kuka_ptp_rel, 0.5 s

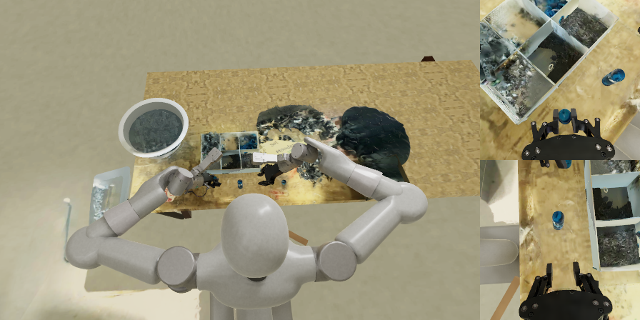R joints 101 55 -103 -109 58 37 47, 375 -63 74, 1 57 -82, 100 -1 0, 32. L joints -85 69 87 -126 -104 53 19, 392 140 63, 40 -39 -83, -69 -72 0, 19. Camera -95 45 1158, 46 -2 -89, -5 -100 -1

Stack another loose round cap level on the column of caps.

R: PTP_REL {A1 -0.57, A2 3.91, A3 -0.31, A4 0.26, A5 -3.68, A6 -2.56, A7 3.79}
R: GRIP(32.8)
L: PTP_REL {A1 -1.23, A2 -1.68, A3 -0.38, A4 2.07, A5 10.31, A6 2.30, A7 -14.29}
L: GRIP(6.7)
